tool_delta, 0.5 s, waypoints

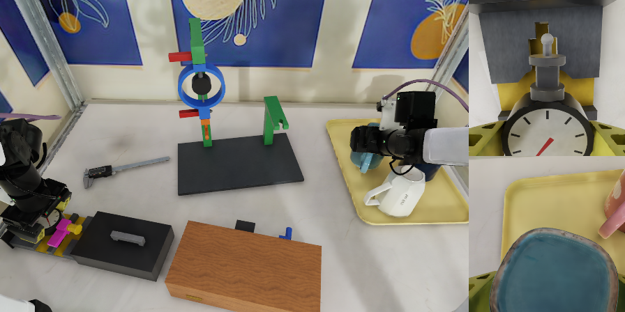R 345 508 551, 7 64 77, 100 0 -9, 73. L -404 545 344, -16 98 8, 27 -3 96, 56. Camera 606, -1 71 70, 100 1 0

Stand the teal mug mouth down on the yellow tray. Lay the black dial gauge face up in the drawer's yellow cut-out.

R498500500500499500482 L505499498497502495489
